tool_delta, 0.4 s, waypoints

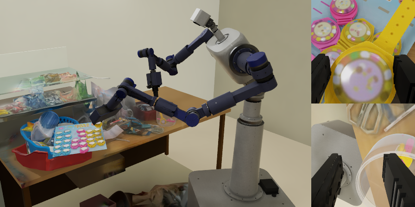R 2 686 2040, 12 95 -28, -39 30 87, 24. L -300 673 1572, -51 71 49, 66 -4 75, 38. Camera 914, 0 34 94, 100 0 0

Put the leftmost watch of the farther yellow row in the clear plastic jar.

R636455441547500500506 L543646518480523517462
